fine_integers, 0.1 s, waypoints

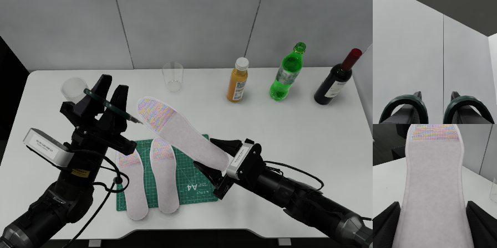R 256 -23 258, 53 81 -24, 84 -55 -1, 59. L 272 137 492, 67 -42 62, -54 -84 2, 26. Camera 21 17 855, 46 1 -89, 1 -100 -1
25610,-2336,25754,-18428,-9925,-14409,5931,27187,13728,49155,11414,-3138,23348,2644

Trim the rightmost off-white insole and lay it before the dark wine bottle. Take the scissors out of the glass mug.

27537,-4174,23750,-18475,-9946,-14431,1896,27161,13759,49171,11358,-3105,23407,450
